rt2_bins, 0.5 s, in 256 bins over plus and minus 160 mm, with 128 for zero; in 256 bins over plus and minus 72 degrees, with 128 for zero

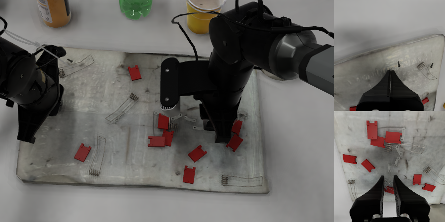R 315 -110 47, -6 3 -100, 100 0 -6, 16. L 341 142 27, 25 -12 -96, 94 -22 27, 0. Camera -3 4 710, 44 -6 -89, 0 -100 7

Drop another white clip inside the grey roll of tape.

0 128 131 114 128 129 127 215 128 128 128 128 128 128 255
